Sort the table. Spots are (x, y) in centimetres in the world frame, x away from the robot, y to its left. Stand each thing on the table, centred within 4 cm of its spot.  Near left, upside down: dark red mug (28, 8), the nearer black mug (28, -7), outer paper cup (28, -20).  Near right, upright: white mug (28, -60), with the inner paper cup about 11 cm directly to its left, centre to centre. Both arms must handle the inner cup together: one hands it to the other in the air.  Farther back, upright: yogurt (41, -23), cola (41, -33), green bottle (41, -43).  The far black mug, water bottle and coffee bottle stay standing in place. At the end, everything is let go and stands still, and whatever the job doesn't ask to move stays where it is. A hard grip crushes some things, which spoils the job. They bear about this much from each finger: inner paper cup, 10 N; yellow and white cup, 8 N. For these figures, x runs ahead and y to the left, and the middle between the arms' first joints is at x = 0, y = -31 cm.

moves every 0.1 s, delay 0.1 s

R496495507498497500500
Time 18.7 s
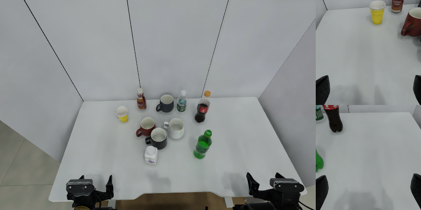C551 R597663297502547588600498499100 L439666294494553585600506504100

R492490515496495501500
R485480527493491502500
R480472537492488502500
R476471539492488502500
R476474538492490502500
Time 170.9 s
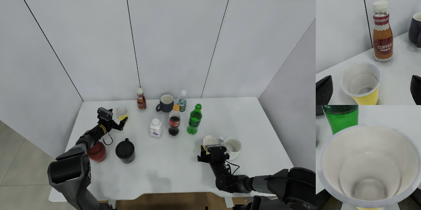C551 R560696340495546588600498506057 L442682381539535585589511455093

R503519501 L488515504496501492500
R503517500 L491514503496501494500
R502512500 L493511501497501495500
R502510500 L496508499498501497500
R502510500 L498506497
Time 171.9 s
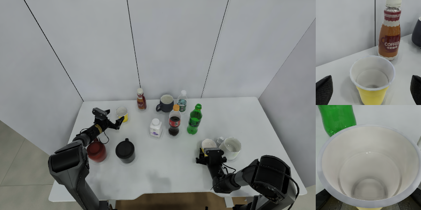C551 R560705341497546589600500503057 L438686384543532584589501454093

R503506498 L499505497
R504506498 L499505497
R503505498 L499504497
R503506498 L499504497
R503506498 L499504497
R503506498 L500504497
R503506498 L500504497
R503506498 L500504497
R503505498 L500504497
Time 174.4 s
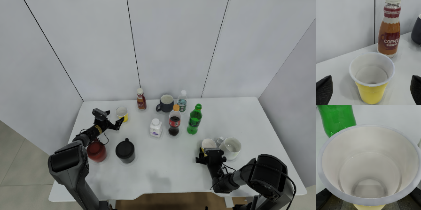C551 R560705341497545589600501503061 L438688383543533584589500454093

R502503498499500499511 L511506519
R500502499 L513505527
R500497490 L512505529
R500492482 L510505528
R501488477 L506504521
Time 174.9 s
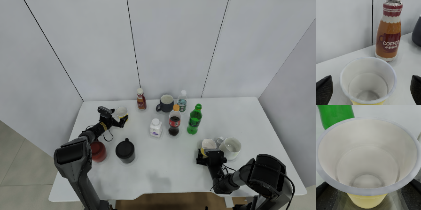C551 R561706339497546589600499504075 L443691390545533583588498453093

R502488478 L503501515
R502490481 L501500511
R501492484 L500499510
R501494489 L499498509
R501495490 L498497507
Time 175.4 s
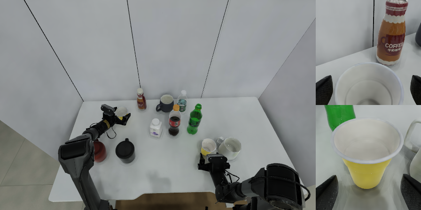C551 R561702332498546589600499503075 L445693394545534583588498453093

R501496491 L498497506
R500495490 L498497505
R500495490 L498497505
R500495491 L498497505
R501496494 L498497505
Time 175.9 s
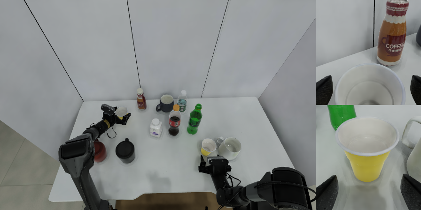C551 R561701329498546589600499503075 L445693394545534583588498453093

R501496496 L498497505501498501477
R501497498 L499498503501499501477
R501497499 L499499502501499500488
R501497499
R500497499
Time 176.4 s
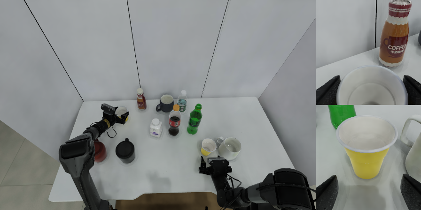C551 R562700328498547588600499503075 L444693395543533584589499454073

R500497499
R500497499
R500497499
R500497499
R500497500
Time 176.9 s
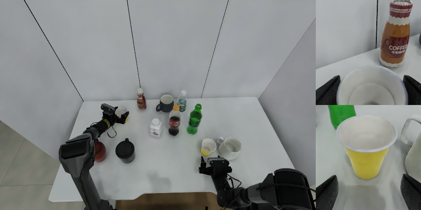C551 R562700328498547588600499503075 L444692395543533584589499455073

R500497500
R500498500
R500498500
R501498500
hold
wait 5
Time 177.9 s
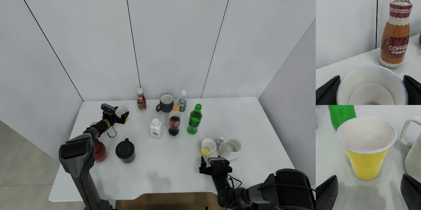C551 R562700328498546589600500503075 L444692395543533584589499455073

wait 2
L501492500
L500485500
L500472499
L500459498
L508455495499499495500
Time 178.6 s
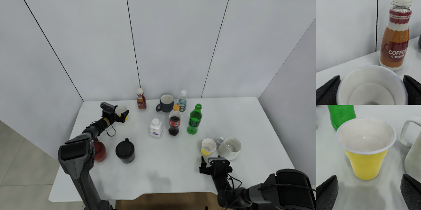C551 R562700328498546589600500503075 L444688396543533584589499455073

L516456492498497490500
L517468492497497489500
L522475489496496486500
L525480486495495482500
L528482484494494478500
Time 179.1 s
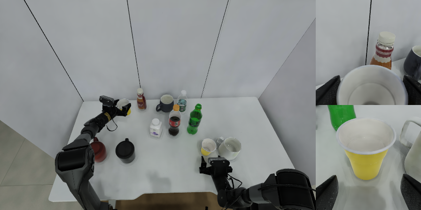C551 R562700328498546589600500503075 L451673394545528585589486457073

L529481484494493476500
L528481484494493476500
L527482483494493476500
L525482482494494476500
L524482482493495475500
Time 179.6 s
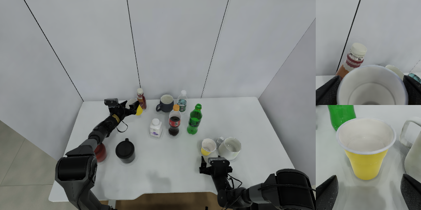C551 R562700328498546589600500503075 L464666388545519587583456466073

L523482481493495475500
L523482481493496476500
R494500496499498503500 L521483479492496476500
R488501493498496506500 L520485478492497476500
R480501489498493510500 L519489477492497476500
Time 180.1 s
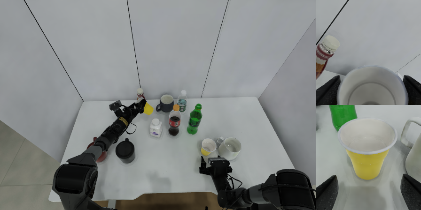C551 R561699327496546589600500504075 L475658382545511588565428475073

R473502486497491513500 L518492476492498476500
R463498489497487517500 L517494474491499476500
R456494492498485520500 L516494473492499476500
R455487498499484520500 L516494472493500477500
R456481503500485520500 L515494472493500477500
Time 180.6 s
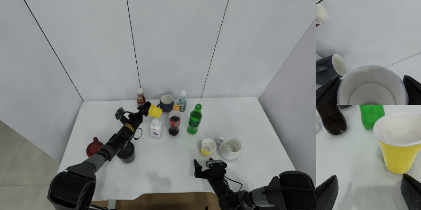C551 R550698323475545586596520518075 L484656373545507589539409487073

R468484505500489515500 L509494479496500483500
R469478506502490515500 L508494479496500483500
R468473507503490517500 L508494477495501482500
R472475507502491515500 L507495479496501485500
R473471506503491515500 L507495478496501484500
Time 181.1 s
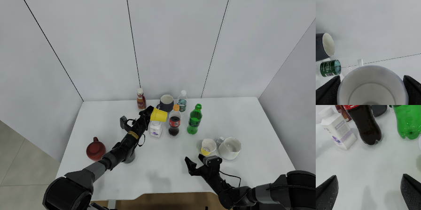C551 R538690325454535581586539533075 L489656364546503589516401496073

R473466505504491516500 L507495477496501483500
R477468504503492514500 L506495479496501485500
R478465503503491515500 L505495479496501484500
R478461502504491516500 L505495477496501483500
R479463501504491515500 L505496478496501484500
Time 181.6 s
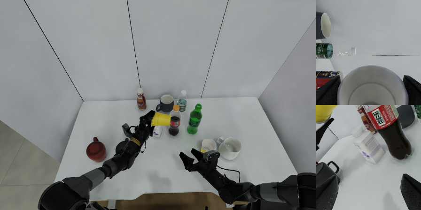C551 R530678326439521577573553543075 L493655357548500588495400503073

R480460502504491515500 L504497479496501485500
R482457502504491515500 L505497480496501485500
R483459502504492513500 L504497481497501486500
R485463504503492511500 L504498484498501488500
R488469506502493510500 L503498487498501490500
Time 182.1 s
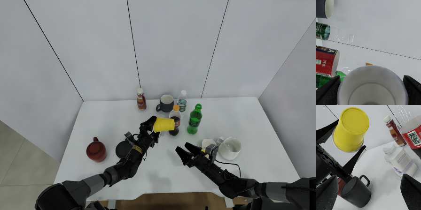C551 R523663326429504570556564554075 L497655349548497587476404510073

R490473507502494509500 L502499489498501492500
R491477506502495507500 L502499490499501493500
R494483504501497504500 L500499492500500495500
R495486506501498504500 L500499494500500496500
R496488507501498503500 L500500495500500497500
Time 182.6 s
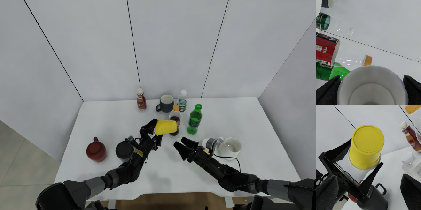C551 R520655328424495565545568558075 L499655346549495587467407513073

R496489509501498503500 L500501495500501497500
R495490509501498503500 L500501495
R495491509500498503500 L501502495500501498500
R495492509 L502503495500501498500
R495493508 L501503496
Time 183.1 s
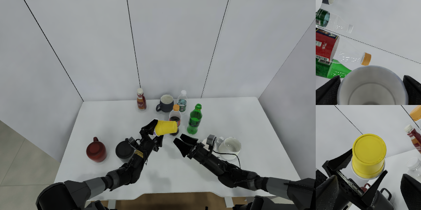C551 R520651330423492563541569559075 L500655345549493587463408514073

R496496506 L499503497
R497499505 L499503498
R497500504 L499503498
R497500504 L499503498
R497500504 L499503498
R497500504 L499503498
R497500504 L499503498
R497500504 L499503498
R497500504 L499503498
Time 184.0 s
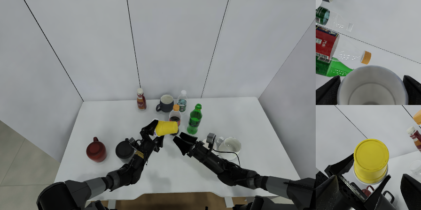C551 R519650331423491563540570560075 L500655344549493587462408514073

R497500504 L499503498
R498500503 L499502499
R499501502 L499502499
L499502499
L499502499
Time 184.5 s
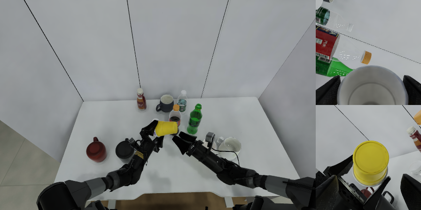C551 R518650332423491563540570559075 L500655344549493587462409514073

L499503499
L499502499
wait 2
R497499508
R493498514501501501500
R494498512
R492497510
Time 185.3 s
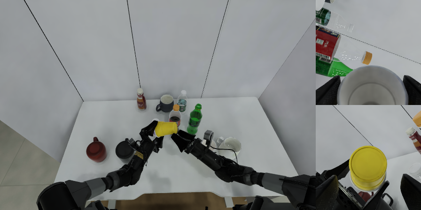C551 R517650334423492563541570559075 L500655344549493587462409514073

R492496509
R491495509
R492496508
R493496506
R494498506
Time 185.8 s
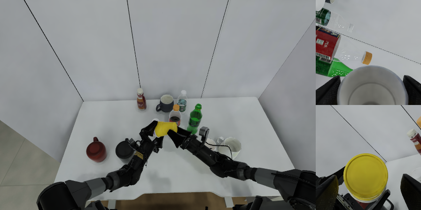C551 R513649338423491564541569559075 L500655344549493587462409514073

R494498505
R493499506
R495499504
R497500502
hold
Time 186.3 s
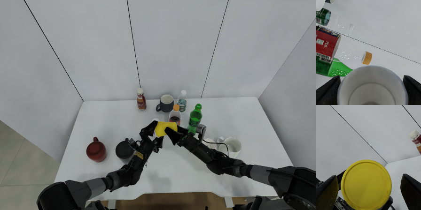C551 R511649341423490564540569560075 L500655344549493587462409514073

hold
hold
hold
R500499500500500500477
R500499500500500500477
R500500500500500500488
